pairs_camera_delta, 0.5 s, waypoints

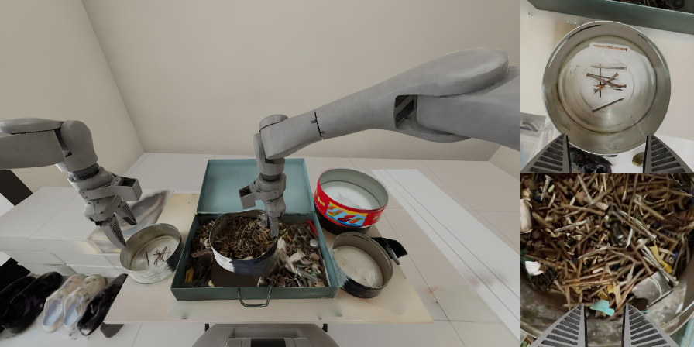R 39 195 675, 4 79 61, -24 -59 77, 38. L -424 190 609, -1 80 60, 17 59 -79, 77. Base. Camera 682, 0 -80 -60

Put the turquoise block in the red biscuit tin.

R: position x=+2 y=+14 z=+9 rotation rx=+0.0 ry=+0.0 rz=-0.1 grip=+1 | L: position x=+0 y=+0 z=+0 grip=+1 | base forward=+0 left=+0 turn_left=+0.1
